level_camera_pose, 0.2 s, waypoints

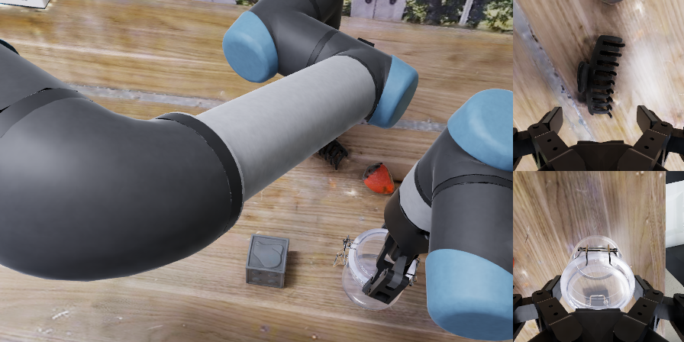R 154 659 319, -16 98 7, -36 0 -93, 79. L 77 733 615, 0 100 0, -54 1 -84, 85. Camera 796, 0 83 56, 100 0 0
R539665330484598507464500407079 L519683404500600500446501416085

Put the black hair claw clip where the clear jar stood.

R539665330484598507464500407039 L520692404500600500446500416085
